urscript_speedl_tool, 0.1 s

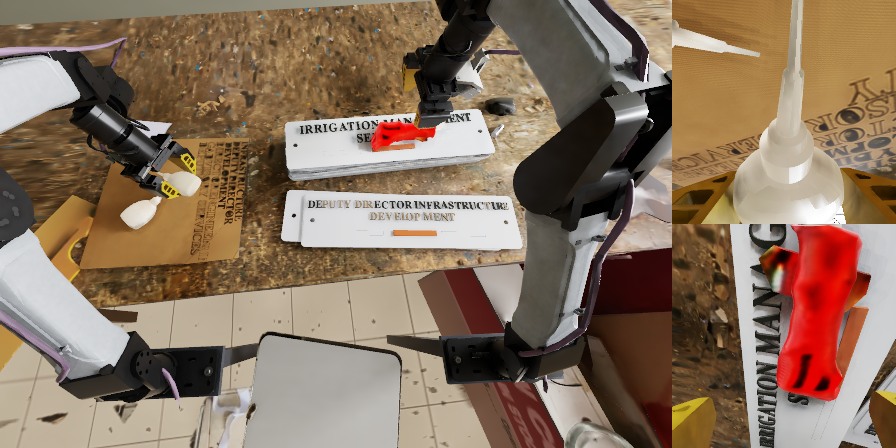R 160 408 421, -19 97 13, 20 17 -97, 76. L -323 500 294, 36 92 -13, 36 0 93, 49. Camera 557, 1 93 37, 100 -1 0

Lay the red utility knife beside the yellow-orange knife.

speedl(in_tool([0.005, -0.006, 0.111, -0.20, 0.04, 0.03]), a=5) # right
rq_move(48) # right
speedl(in_tool([-0.036, 0.024, -0.008, -0.42, 0.49, 0.80]), a=5) # left
rq_move(138) # left
